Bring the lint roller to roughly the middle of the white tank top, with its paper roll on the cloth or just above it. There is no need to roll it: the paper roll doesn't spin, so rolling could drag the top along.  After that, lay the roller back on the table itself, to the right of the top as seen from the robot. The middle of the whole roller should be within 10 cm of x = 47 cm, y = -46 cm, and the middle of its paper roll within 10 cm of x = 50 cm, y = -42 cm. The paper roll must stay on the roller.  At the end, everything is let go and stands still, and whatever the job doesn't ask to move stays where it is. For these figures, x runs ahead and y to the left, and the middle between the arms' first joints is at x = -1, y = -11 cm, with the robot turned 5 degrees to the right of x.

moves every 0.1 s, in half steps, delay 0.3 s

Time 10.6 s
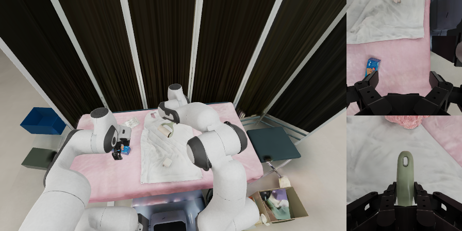C552 R500742424500600500574500433027e535635318 L424710350500600498502498400085e426625233

R502498496
R500500496
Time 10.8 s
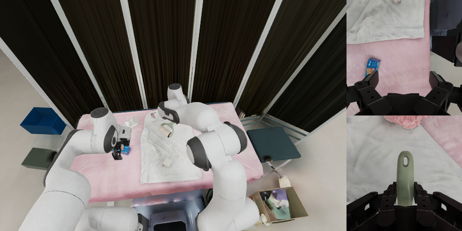C552 R500742423500600500574500433027e535635318 L424710350500600498502498400085e426625233

R501500494
R501502494
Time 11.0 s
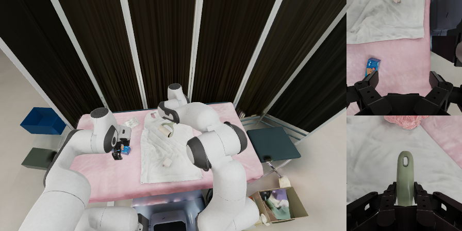C552 R500742423500600500574500433027e535635318 L424710350500600498502498400085e426625233

R501502494
R500502496
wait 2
